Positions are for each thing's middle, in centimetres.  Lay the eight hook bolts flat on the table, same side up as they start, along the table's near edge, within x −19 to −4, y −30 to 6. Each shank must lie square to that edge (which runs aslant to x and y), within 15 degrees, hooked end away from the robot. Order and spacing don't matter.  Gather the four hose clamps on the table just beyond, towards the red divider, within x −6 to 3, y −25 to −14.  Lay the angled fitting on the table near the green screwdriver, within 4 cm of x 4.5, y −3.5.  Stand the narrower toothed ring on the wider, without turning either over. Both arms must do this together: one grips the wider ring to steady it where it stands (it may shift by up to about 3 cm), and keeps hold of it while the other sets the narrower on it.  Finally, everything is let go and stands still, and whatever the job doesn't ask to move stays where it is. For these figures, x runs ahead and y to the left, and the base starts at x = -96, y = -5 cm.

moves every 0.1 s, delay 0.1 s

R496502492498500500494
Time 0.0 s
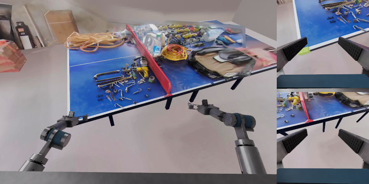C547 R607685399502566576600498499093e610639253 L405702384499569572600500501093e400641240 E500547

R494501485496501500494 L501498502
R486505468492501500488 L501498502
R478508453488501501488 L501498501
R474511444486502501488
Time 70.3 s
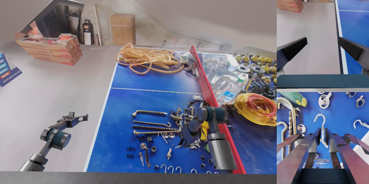C546 R573710327500600500537500407013e588638252 L401701383499569572600500501093e396641240 E500547

R537500443500455500500
R540503439500453500500
R540504439499452500500
R537511445499457499500
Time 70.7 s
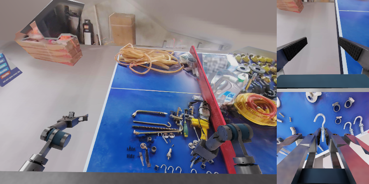C546 R588711303499600499589500455013e609639233 L401701383499569572600500501093e396641240 E500547

R532518451500463499500
R520521467500477500500e529485465
R512521482500489500500
R504517494500495500500
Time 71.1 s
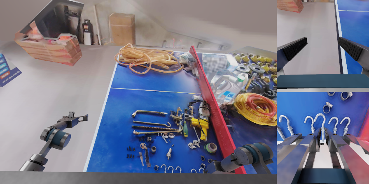C546 R597718289500600500600500490013e624634218 L401701383499569572600500501093e396641240 E500547

R502514497
R500508499
R500504500
R500502500500500500514
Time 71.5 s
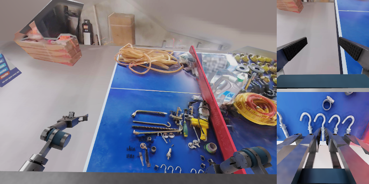C546 R598722288500600499600500493013e625634216 L401701383499569572600500501093e396641240 E500547

R500500500500500500513
R500500500500500500510
hold
hold
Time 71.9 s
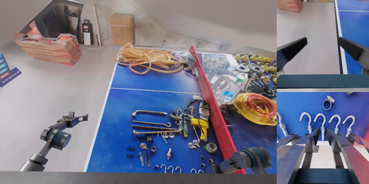C546 R597723288500600499600500493024e625634217 L401701383499569572600500501093e396641240 E500547

hold
R500492500
R500483500
R498475502
R497471503
R483479513500503500506
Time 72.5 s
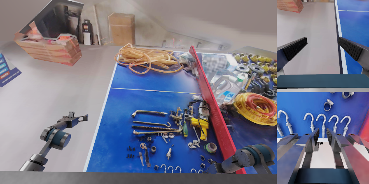C546 R597715288500600499600500493024e624634219 L401701383499569572600500501093e396641240 E500547

R470489522500505500506
R455495533501506500511
R447499539501508500509
R442499541500508500512
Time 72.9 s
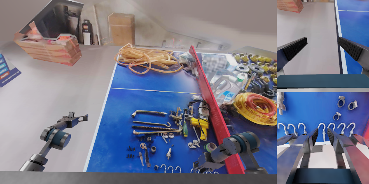C546 R580711301500600500599500483034e611639233 L401701383499569572600500501093e396641240 E500547

R442499542500508500508
R444498541501508501505
R448498537501507501500
R463504526500505500500
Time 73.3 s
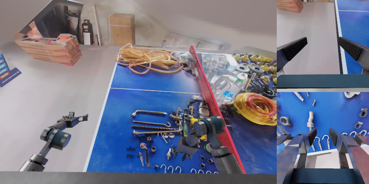C546 R558711317500600499596500471041e593640250 L401701383499569572600500501093e396641239 E500547

R477508517
R490511508
R497510503
R500506500
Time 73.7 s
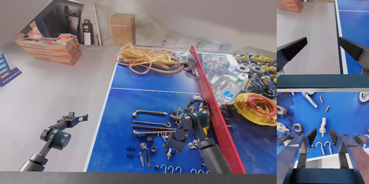C546 R552714322500600499595500469041e587639255 L401701383499569572600500501093e396641240 E500547

hold
hold
hold
R499505498
R498510497500501500500
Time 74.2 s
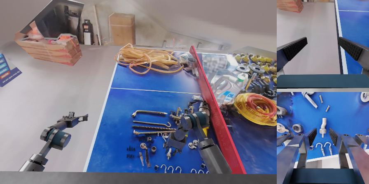C546 R552715322500600500595500469041e587639255 L401701383499569572600500501093e396641240 E500547

R499514498
R500515499
R500512499
R500510500
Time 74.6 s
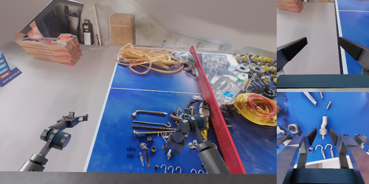C546 R552720321500600500595500468041e587639254 L401701383499569572600500501093e396641240 E500547

R500506500
R500503500
R500501500501500500494
R500501500501500500494
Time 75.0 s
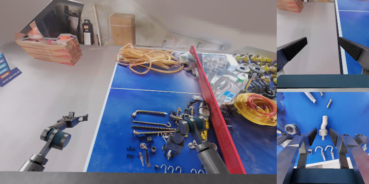C546 R552723321500600500595500468040e587639253 L401701383499569572600500501093e396641240 E500547

R500501500500500500488
R500500500500500500488
R500499500500500500490
hold
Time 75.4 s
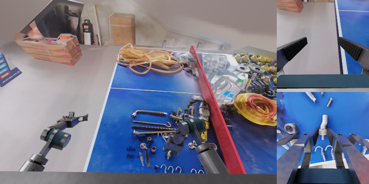C546 R551723321500600500595500468027e587640253 L401701383499569572600500501093e396641240 E500547

hold
R500492500500500500494
R500484500500500500504
R502475501
R503470502
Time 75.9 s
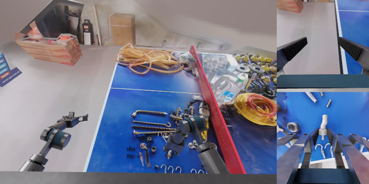C546 R552719320500600500595500468027e587639253 L401701383499569572600500501093e396641240 E500547

R514479509
R525489515
R538496522
R545500526
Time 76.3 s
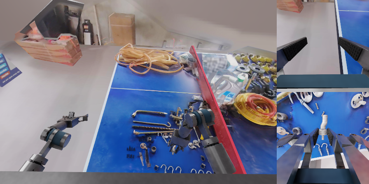C546 R561711326500600500595500468027e592638258 L401701383499569572600500501093e396641240 E500547

R544509525
R539516522
R525520513
R513521507
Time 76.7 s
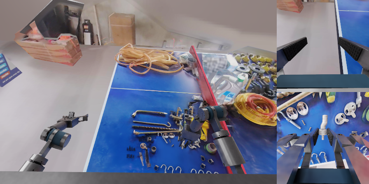C546 R578717335501600500595499467027e599637261 L401701383499569572600500501093e396641240 E500547

R504517503
R501513501
R500507500
R500503500
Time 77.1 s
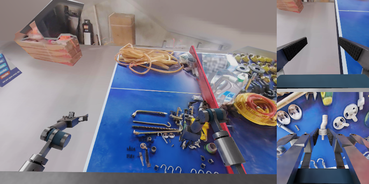C546 R579722336501600500595499467027e600637262 L401701383499569572600500501093e396641240 E500547

R500501500499499500514
R500500500499499500514
R500500501500500500511
hold
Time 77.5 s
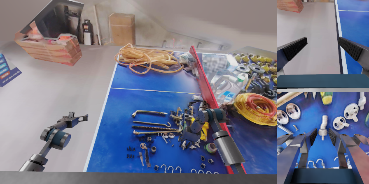C546 R579723336501600500595499468038e600637262 L401701383499569572600500501093e396641240 E500547

hold
hold
R500492500
R500483500
R498475501500499500500
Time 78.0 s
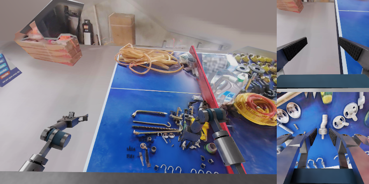C546 R579721335501600499595499469038e600637262 L401701383499569572600500501093e396641240 E500547

R497470501500498500500
R487478505500488500494
R477489507500479500494
R466496511501471500488
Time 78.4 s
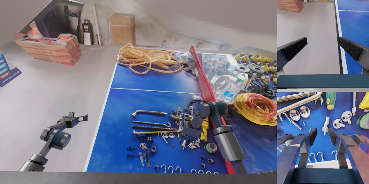C546 R575711337501600499598499481036e599635266 L401701383499569572600500501093e396641240 E500547

R458498513501465501489
R458499513500465501490
R460499513500467500495
R471503510500477500500
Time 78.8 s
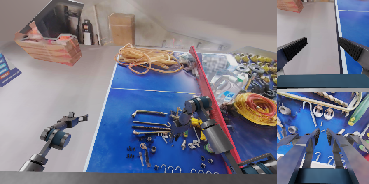C546 R557711342501600499593500537021e594632275 L401701383499569572600500501093e396641239 E500547

R482507507501486500500
R492510503500494500500
R498510501
R500505500
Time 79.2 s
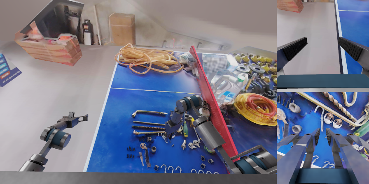C546 R552714344501600500588500548021e591630278 L401701383499569572600500501093e396641240 E500547

hold
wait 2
R498506500
R496511500
R497514500
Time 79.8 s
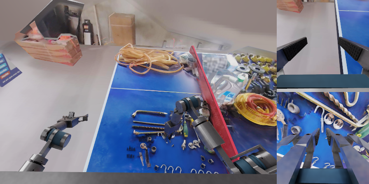C546 R551716344500600500588500547021e590630278 L401701383499569572600500501093e396641240 E500547

R499516500
R500514500
R500510500
R500506500
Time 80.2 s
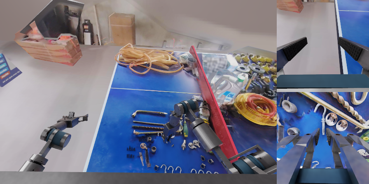C546 R551722344500600500588500547021e589631277 L401701383499569572600500501093e396641240 E500547

R500503500
R500501500501500500494
R500501500501500499494
R500501499500500499490
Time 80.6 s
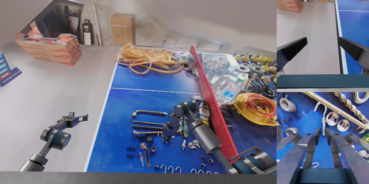C546 R551723344500600500588500548016e589631277 L401701383499569572600500501093e396641240 E500547

R500500500500500500491
R500500500500500500494
hold
hold
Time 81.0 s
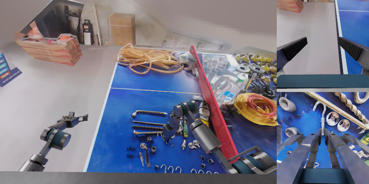C546 R551723344501600500588500548009e589631277 L401701383499569572600500501093e396641240 E500547

R500499498500500500495
R499498496500500500504
R498498494
R498498491
